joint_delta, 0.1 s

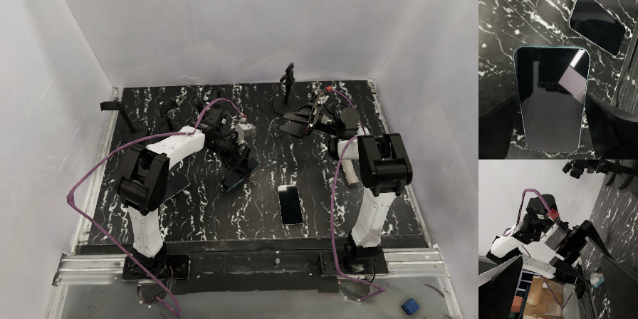R joints 2 114 55 74 -65 91, 406 -118 212, 36 93 9, 24 0 -97, 90. L joints -27 110 77 -34 45 19, 302 24 90, -8 -76 -64, -80 -33 49, 71. Camera -176 27 962, 51 1 -86, -2 -100 -2

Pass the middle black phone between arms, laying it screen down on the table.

R500500500500500500501 L523448440651591337459
